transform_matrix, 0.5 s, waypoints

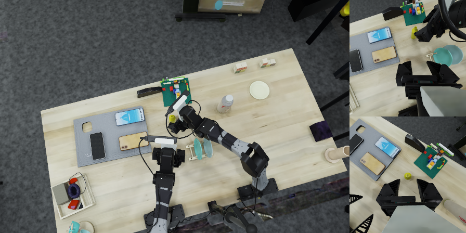R 452 68 121, 53 38 -75, 58 -82 0, 68. L 295 139 149, 59 -22 -78, -34 -94 0, 67. Camera 58 174 1469, 28 -7 -96, -26 -97 0
right matrix: 0.615 0.579 0.535 0.452 0.436 -0.815 0.381 0.068 0.657 -0.002 -0.754 0.121; gripper: 0.068
left matrix: 0.729 -0.344 0.592 0.295 -0.267 -0.939 -0.216 0.139 0.630 -0.001 -0.776 0.149; gripper: 0.067

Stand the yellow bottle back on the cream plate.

right matrix: 0.626 0.579 0.523 0.469 0.441 -0.815 0.375 0.089 0.643 -0.004 -0.765 0.059
left matrix: 0.729 -0.344 0.592 0.294 -0.267 -0.939 -0.216 0.139 0.630 -0.001 -0.776 0.149; gripper: 0.068
